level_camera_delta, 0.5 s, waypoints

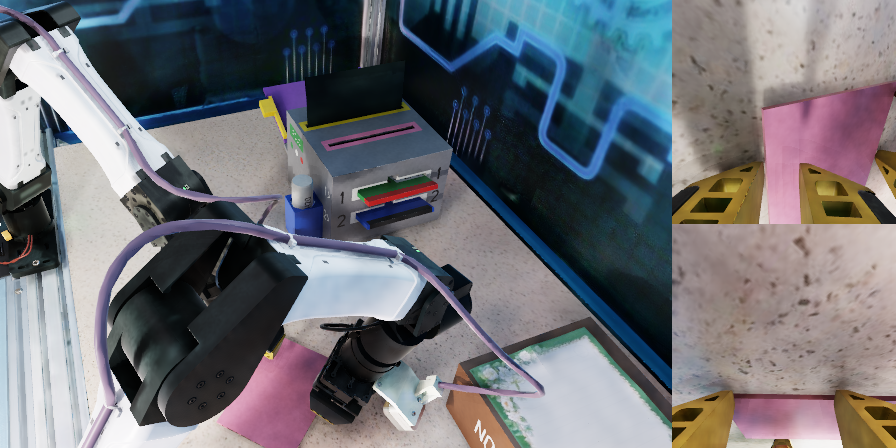R 22 645 400, -33 93 17, -42 2 -91, 55. L -75 642 448, 44 87 -22, 79 -49 -38, 18. Camera 658, 2 67 74, 100 -3 0

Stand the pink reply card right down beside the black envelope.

R497508504499497499499 L509482494500500500501
